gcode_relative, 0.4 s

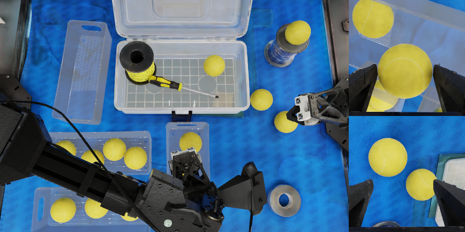R -17 -273 109, -2 32 -95, -6 95 32, 61. L -145 -18 96, 33 7 -94, -91 -22 -34, 53. Camera -137 10 678, 20 0 -98, 1 -100 0

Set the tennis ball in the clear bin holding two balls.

T1 G91 G1 X0.5 Y-0.3 Z-0.4 A-0.1 B0.1 C-0.2 S62.4
T2 G91 G1 X0.3 Y-0.5 Z-1.1 A0.4 B-0.3 C-0.3 S47.2
